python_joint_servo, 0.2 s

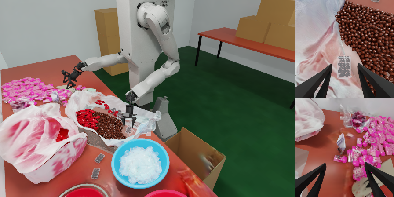R joints 7 -9 -1 97 0 -41 0, 583 -307 191, 75 -10 -65, 1 -99 16, 89. L joints -30 -3 3 -102 38 21 -46, 309 311 50, 37 43 -82, 76 -65 0, 59. Torso joints -100. Base. Camera 720 1208 967, -45 -69 -56, -84 55 0
right.servo_j([0.120, -0.165, -0.016, 1.685, 0.006, -0.712, 0.007])
right.gripper.move(0.089)
left.servo_j([-0.529, -0.057, 0.051, -1.773, 0.659, 0.366, -0.805])
left.gripper.move(0.059)
torso.move(-0.100)
base.move(0.000, 0.000, 0.000)

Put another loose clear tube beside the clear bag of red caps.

left.servo_j([-0.527, -0.057, 0.051, -1.773, 0.659, 0.366, -0.803])
left.gripper.move(0.060)
